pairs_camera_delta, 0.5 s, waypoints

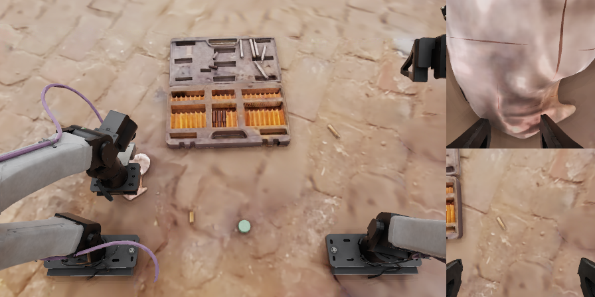R 376 -141 539, -1 -4 100, 100 2 1, 90. L -241 101 745, -2 44 90, 100 -2 3, 37. Camera 737, 0 -44 -90

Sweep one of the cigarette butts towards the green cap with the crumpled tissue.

L: position x=+2 y=-1 z=+3 rotation rx=-0.3 ry=+0.6 rz=-0.5 grip=-11
